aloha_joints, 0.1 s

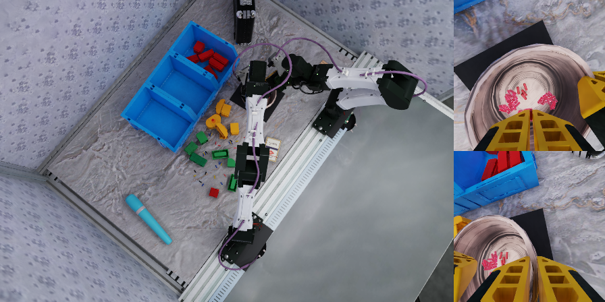R joints 12 60 20 -5 -2 24, 274 -237 65, 67 19 -72, -6 -95 -30, 6. L joints -59 134 118 -53 3 -37, 278 -158 73, 13 -32 -94, -39 -89 25, 2. Camera 87 285 1290, 11 -16 -98, -79 -61 1
[-1.032, 2.344, 2.059, -0.928, 0.048, -0.639, 0.02, 0.213, 1.044, 0.340, -0.083, -0.040, 0.413, 0.07]

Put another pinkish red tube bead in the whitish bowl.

[-1.034, 2.341, 2.058, -0.911, 0.041, -0.641, 0.00, 0.213, 1.044, 0.340, -0.083, -0.040, 0.413, 0.02]
